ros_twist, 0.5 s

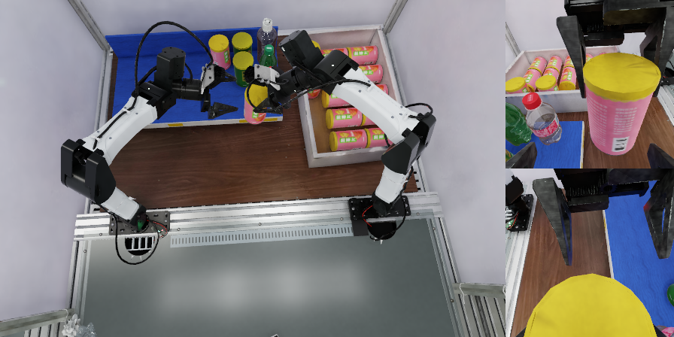R 275 -10 288, 3 76 -65, 100 -5 -2, 69. L 303 57 278, 1 -95 -30, -100 1 -6, 92. Camera -181 21 1031, 32 -1 -95, -6 -100 -1

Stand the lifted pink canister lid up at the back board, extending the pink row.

right_twist: {linear: {x: -0.003, y: 0.004, z: 0.001}, angular: {x: 0.01, y: -0.01, z: 0.00}}
right_gripper: {position: 0.058}
left_twist: {linear: {x: -0.001, y: 0.001, z: -0.001}, angular: {x: 0.01, y: 0.00, z: 0.00}}
left_gripper: {position: 0.093}
